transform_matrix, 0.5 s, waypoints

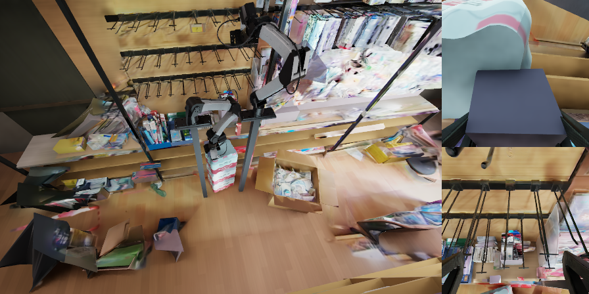R 274 -132 806, 83 -1 -55, 0 -100 2, 98. L 90 87 82, 28 5 -96, -15 99 1, 71. Camera -742 163 1234, 59 -11 -80, -18 -98 0
right matrix: 0.553 0.003 0.833 0.274 0.015 -1.000 -0.006 -0.132 0.833 0.016 -0.553 0.806; gripper: 0.098
left matrix: -0.950 -0.148 0.276 0.090 -0.138 0.989 0.053 0.087 -0.281 0.012 -0.960 0.082; gripper: 0.071

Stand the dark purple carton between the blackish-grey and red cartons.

right matrix: 0.552 0.002 0.834 0.274 0.013 -1.000 -0.006 -0.132 0.834 0.015 -0.552 0.807
left matrix: -0.946 -0.157 0.284 0.100 -0.151 0.988 0.045 0.077 -0.287 0.000 -0.958 0.131; gripper: 0.061
